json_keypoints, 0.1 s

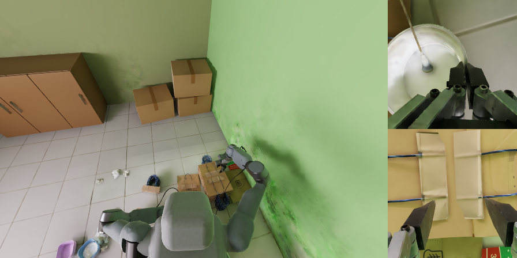R 554 -289 261, -7 23 -97, 97 23 -2, 58. L 218 18 71, 7 -57 -82, -99 6 -12, 3. Camera -73 -1 1545, 66 -4 -75, -4 -100 3
{"right": {"points": [562.7, -316.5, 377.8, 516.0, -298.0, 262.1, 591.8, -279.9, 260.6]}, "left": {"points": [210.5, 86.7, 169.0, 207.2, 18.9, 69.3, 229.8, 17.5, 72.2]}}

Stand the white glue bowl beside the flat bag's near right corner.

{"right": {"points": [562.7, -316.6, 377.8, 515.9, -298.1, 262.1, 592.1, -280.0, 260.7]}, "left": {"points": [204.7, 52.1, 169.8, 200.9, -16.6, 71.0, 220.7, -18.3, 73.5]}}
